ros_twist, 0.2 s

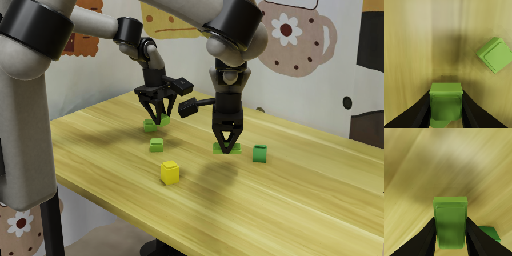R 440 -158 69, -1 1 -100, 80 60 0, 31. L 490 80 52, 0 -18 -98, -100 3 0, 31. Camera -566 -865 685, 71 57 -42, 63 -78 0

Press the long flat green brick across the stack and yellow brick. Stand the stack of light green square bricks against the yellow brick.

right_twist: {linear: {x: -0.044, y: -0.098, z: 0.025}, angular: {x: -0.03, y: 0.04, z: 0.25}}
right_gripper: {position: 0.000}
left_twist: {linear: {x: -0.049, y: -0.025, z: 0.015}, angular: {x: -0.02, y: 0.03, z: -0.45}}
left_gripper: {position: 0.000}
